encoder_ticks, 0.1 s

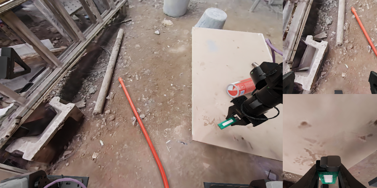R joints -9 97 59 -62 -9 55, 245 -324 59, -13 17 -98, -90 -43 4, 22. L joints 14 75 91 -79 5 12, 276 362 300, 47 2 -88, 1 -100 -1, 90. Camera 65 6 553, 51 3 -86, 4 -100 -2
1943,3148,2724,1346,1949,2671,22,2202,2898,3081,1154,2106,2182,90

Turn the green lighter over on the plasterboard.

1889,3228,2776,1301,1840,2584,0,2202,2898,3081,1154,2106,2182,90
